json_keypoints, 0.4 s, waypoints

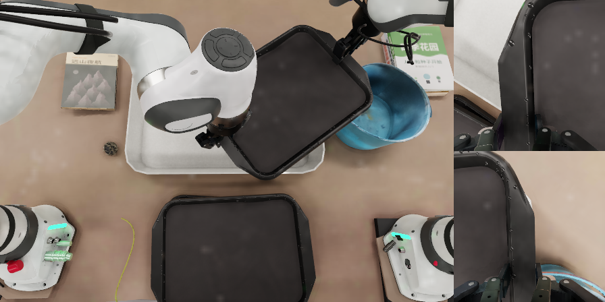R 473 -298 189, -5 11 -99, 61 -79 -12, 35. L 231 17 193, 0 2 -100, 60 -80 -2, 38. Camera 1 3 860, 28 1 -96, 2 -100 0
{"right": {"points": [479.3, -311.4, 308.4, 456.1, -276.2, 192.8, 489.3, -319.3, 186.0]}, "left": {"points": [231.6, 14.0, 312.5, 248.7, -6.6, 192.0, 213.6, 39.8, 193.1]}}

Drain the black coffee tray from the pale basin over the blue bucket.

{"right": {"points": [460.0, -280.6, 309.6, 448.4, -261.3, 191.3, 458.1, -278.6, 189.2]}, "left": {"points": [258.1, 72.6, 308.6, 262.4, 64.2, 188.6, 252.5, 81.6, 188.7]}}
